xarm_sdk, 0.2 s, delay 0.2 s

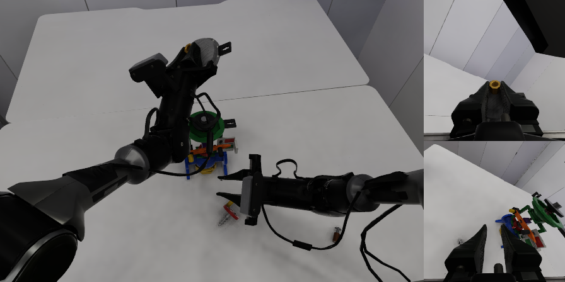R 324 -15 107, 41 80 -43, 85 -17 50, 26. L 521 35 318, 96 -25 14, -29 -78 55, 20. Camera 14 44 688, 60 -6 -80, -10 -99 0
right.set_servo_cartesian([324.2, -15.0, 106.6, 130.4, -49.0, 120.0])
right.set_gripper_position(222)
left.set_servo_cartesian([520.8, 35.3, 317.7, 75.4, -55.1, 87.3])
left.set_gripper_position(170)

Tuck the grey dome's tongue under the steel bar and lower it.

right.set_servo_cartesian([332.4, -23.8, 113.8, 135.6, -62.3, 107.4])
right.set_gripper_position(228)
left.set_servo_cartesian([479.3, 41.8, 282.8, 95.2, -50.8, 76.7])
left.set_gripper_position(0)
